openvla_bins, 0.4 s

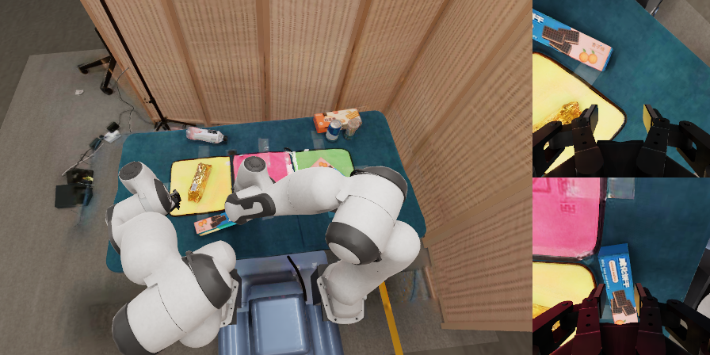R -112 120 1163, -23 50 84, 20 87 -46, 33. L -373 133 1108, 5 47 88, -71 64 -30, 52. Camera 1228, -2 -46 -89

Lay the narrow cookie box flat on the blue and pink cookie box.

101 133 127 131 122 117 99 97 143 120 130 127 129 155
